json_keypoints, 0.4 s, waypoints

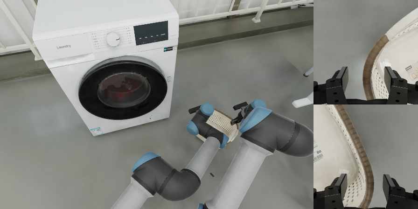R 598 -686 156, 18 1 -98, 8 -100 1, 47. L 660 -401 147, 17 2 -99, 8 -100 0, 47. Camera 155 31 1273, 55 -17 -82, -29 -96 0
{"right": {"points": [576.1, -687.0, 273.8, 595.1, -652.6, 155.6, 600.7, -719.1, 156.0]}, "left": {"points": [639.7, -402.5, 265.0, 662.5, -433.9, 146.7, 657.0, -367.2, 146.8]}}

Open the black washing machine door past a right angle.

{"right": {"points": [562.5, -666.8, 378.6, 582.7, -631.8, 260.7, 588.9, -698.7, 261.0]}, "left": {"points": [624.7, -372.7, 366.7, 648.0, -405.2, 248.7, 643.0, -338.2, 248.4]}}
